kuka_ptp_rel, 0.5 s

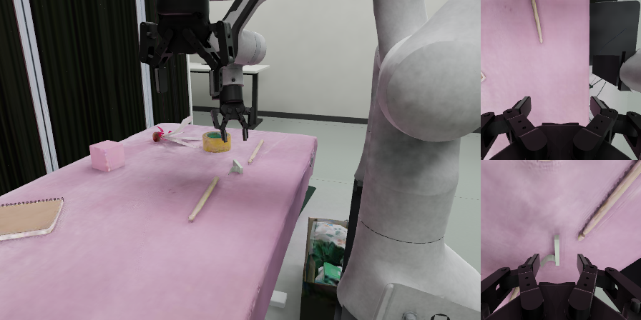R joints 6 12 -12 -137 23 132 -15, 438 -248 91, -21 27 -94, -80 -60 1, 55. L joints -1 -41 0 -153 0 112 44, 327 246 315, -1 0 -100, -100 1 1, 85. Camera 65 721 399, 32 -88 -35, -94 -35 1

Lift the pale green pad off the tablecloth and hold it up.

R: PTP_REL {A1 -0.23, A2 4.79, A3 2.34, A4 -0.88, A5 4.20, A6 5.55, A7 -2.76}
R: GRIP(34.0)
